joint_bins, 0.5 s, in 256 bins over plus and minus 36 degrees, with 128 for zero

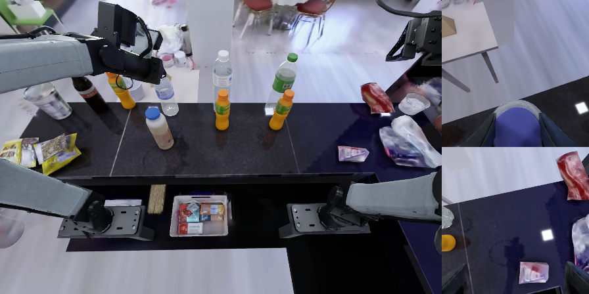R joints -25 74 95 -78 -7 -11, 269 -411 323, 54 -11 -83, -20 -98 0, 70. L joints -18 87 62 -20 0 0, 405 179 177, 68 -22 -70, -31 -95 0, 30. Camera -88 0 554, 51 -2 -86, -2 -100 2

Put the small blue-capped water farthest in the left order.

128 128 128 128 128 128 182 128 129 126 132 128 127 159
